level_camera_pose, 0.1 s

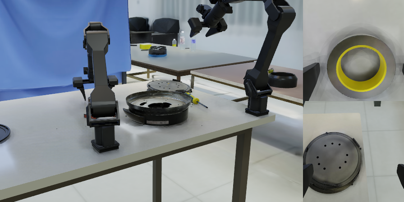R 216 113 1468, -40 67 63, 85 2 52, 86. L -240 367 1339, -4 99 11, 96 1 27, 86. Camera 385, 0 28 96, 100 0 0
R554528617460567563585502552086 L440592585496599511596501527086

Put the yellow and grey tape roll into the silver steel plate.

L440593585496599510596501528086
